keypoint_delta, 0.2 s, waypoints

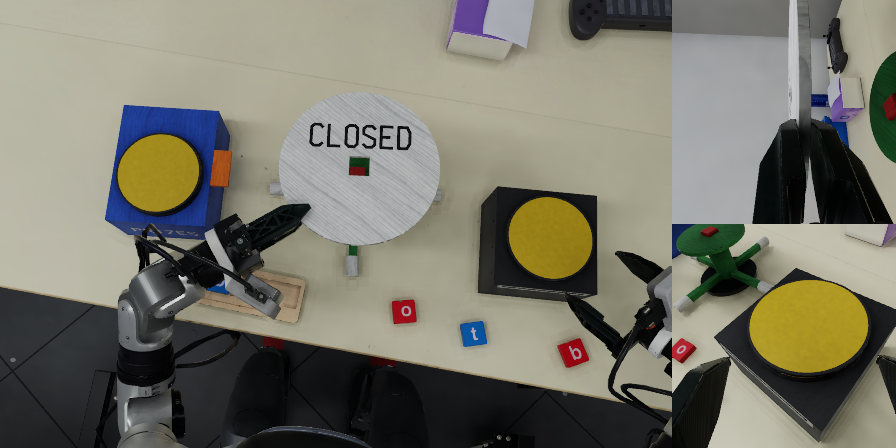R 314 705 105, -56 45 69, 81 11 58, 84. L -40 645 171, 87 0 49, 1 100 -1, 6. Camera 846, 0 97 24, 100 0 0

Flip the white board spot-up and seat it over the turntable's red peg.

L499500501500492500499504500
